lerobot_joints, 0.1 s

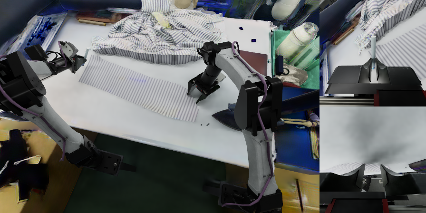R joints 26 146 125 -76 -14 62, 368 -39 11, -21 17 -96, -60 -80 -1, 52. L joints 44 119 67 8 62 60, 429 527 61, 86 -39 -32, -49 -80 -33, 11. Camera 2 -3 704, 37 14 -92, 24 -97 -5
{"right_j1.pos": 26.4, "right_j2.pos": 145.7, "right_j3.pos": 124.7, "right_j4.pos": -75.6, "right_j5.pos": -13.8, "right_j6.pos": 62.0, "right_grip.pos": 60, "left_j1.pos": 44.2, "left_j2.pos": 118.8, "left_j3.pos": 67.0, "left_j4.pos": 8.5, "left_j5.pos": 61.7, "left_j6.pos": 60.2, "left_grip.pos": 13}

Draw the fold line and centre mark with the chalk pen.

{"right_j1.pos": 26.5, "right_j2.pos": 145.5, "right_j3.pos": 124.6, "right_j4.pos": -76.3, "right_j5.pos": -13.3, "right_j6.pos": 61.6, "right_grip.pos": 60, "left_j1.pos": 43.6, "left_j2.pos": 113.1, "left_j3.pos": 79.6, "left_j4.pos": -23.1, "left_j5.pos": 54.9, "left_j6.pos": 70.6, "left_grip.pos": 0}
